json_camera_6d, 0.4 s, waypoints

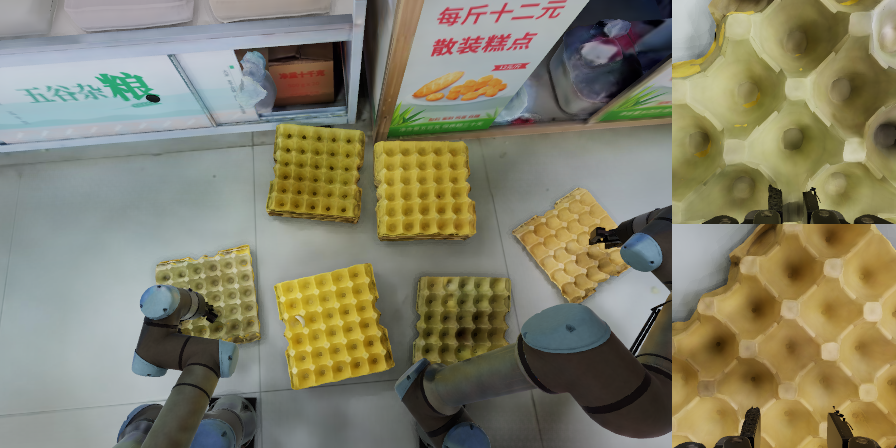R 784 56 1087, 0 25 97, -98 -21 5, 44. L -389 250 1103, 0 25 97, -82 -55 14, 14. Camera 1177, 0 -25 -97
{"right": {"position": [0.784, 0.056, 1.087], "rotation": [-0.216, 0.946, -0.243, -0.976, -0.209, 0.053], "gripper": 0.044}, "left": {"position": [-0.389, 0.250, 1.103], "rotation": [-0.567, 0.797, -0.207, -0.824, -0.549, 0.144], "gripper": 0.014}}

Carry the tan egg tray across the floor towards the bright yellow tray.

{"right": {"position": [0.785, 0.069, 1.126], "rotation": [-0.225, 0.944, -0.241, -0.974, -0.218, 0.057], "gripper": 0.044}, "left": {"position": [-0.420, 0.229, 1.101], "rotation": [-0.484, 0.847, -0.221, -0.875, -0.468, 0.123], "gripper": 0.000}}
